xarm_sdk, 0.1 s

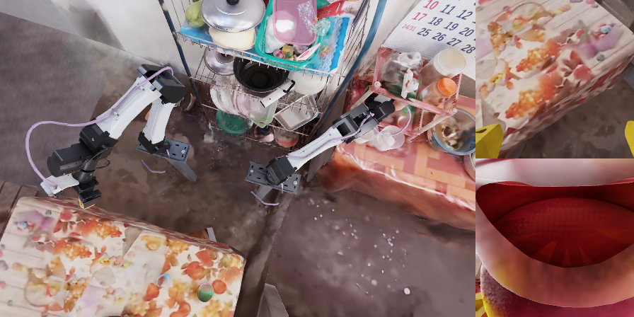R 533 -606 -245, 97 -14 -18, -14 -99 1, 71. L -259 381 12, -67 39 -64, 51 86 0, 93. Camera -212 -145 868, 23 7 -97, 27 -96 0
right.set_servo_cartesian([533.0, -606.3, -245.1, 175.4, -79.5, -3.4])
right.set_gripper_position(641)
left.set_servo_cartesian([-259.3, 381.3, 12.5, -180.0, -50.5, 149.6])
left.set_gripper_position(841)

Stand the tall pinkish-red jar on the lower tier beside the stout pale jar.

right.set_servo_cartesian([532.5, -605.9, -246.8, 178.4, -79.5, -6.2])
right.set_gripper_position(821)
left.set_servo_cartesian([-259.4, 381.3, 12.5, -180.0, -50.5, 149.6])
left.set_gripper_position(850)
